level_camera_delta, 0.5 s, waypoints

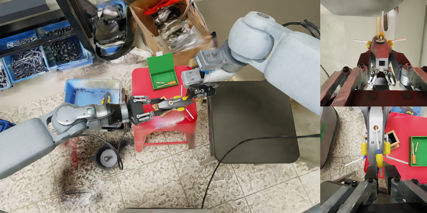R 79 703 261, -37 92 -10, -29 -1 96, 10. L 10 719 237, 95 21 22, -22 0 97, 29. Camera 1285, -1 95 31, 100 1 0

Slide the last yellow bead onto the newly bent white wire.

R484495487498508498490 L500500500500500500471
